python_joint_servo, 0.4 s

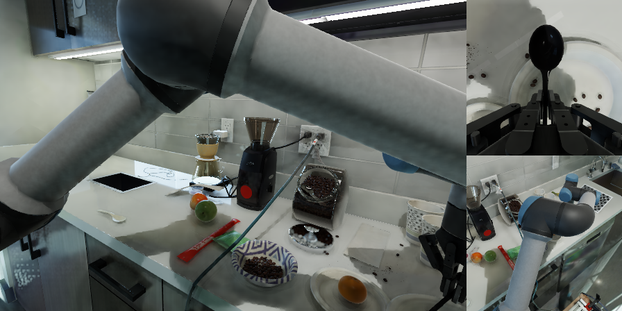R joints -241 -39 59 -109 -90 -28, 505 -629 79, 0 1 -100, -54 -84 0, 6. Camera 4 -458 378, 84 49 -21, 51 -86 4
arm.servo_j([-4.204, -0.689, 1.028, -1.901, -1.568, -0.497])
arm.gripper.move(0.006)

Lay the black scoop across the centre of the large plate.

arm.servo_j([-4.267, -0.667, 1.075, -1.980, -1.567, -0.482])
arm.gripper.move(0.000)
